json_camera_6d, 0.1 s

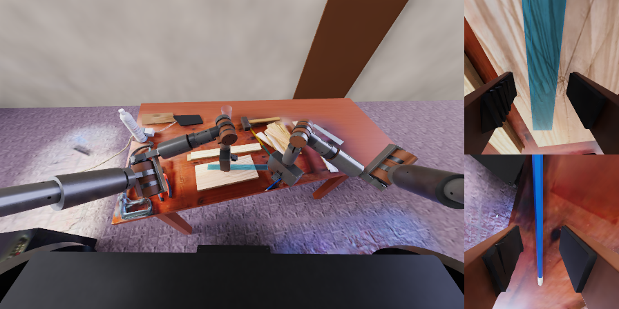R 225 121 725, 1 60 80, -60 -64 48, 36. L -28 52 756, 1 59 81, -2 81 -59, 54. Base. Head 0 53. Camera 678, -1 -60 -80
{"right": {"position": [0.225, 0.121, 0.725], "rotation": [-0.801, 0.484, -0.352, -0.599, -0.641, 0.481], "gripper": 0.036}, "left": {"position": [-0.028, 0.052, 0.756], "rotation": [1.000, 0.006, -0.021, -0.017, 0.805, -0.593], "gripper": 0.054}, "base": [0.000, 0.000, 0.000], "head": [0.000, 0.928]}

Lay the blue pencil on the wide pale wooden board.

{"right": {"position": [0.225, 0.122, 0.727], "rotation": [-0.801, 0.484, -0.352, -0.599, -0.640, 0.481], "gripper": 0.036}, "left": {"position": [-0.029, 0.054, 0.758], "rotation": [1.000, 0.006, -0.019, -0.016, 0.804, -0.594], "gripper": 0.054}, "base": [0.000, 0.000, -0.001], "head": [0.000, 0.927]}
